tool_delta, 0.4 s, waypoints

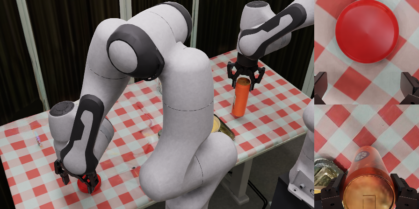R 322 888 1212, 0 100 0, 95 0 -30, 51. L -253 1015 836, 2 100 1, 91 -1 -40, 85. Camera 1059, 0 63 78, 100 0 0

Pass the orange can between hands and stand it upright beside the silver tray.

R498503500499500501460 L500500506502498506500
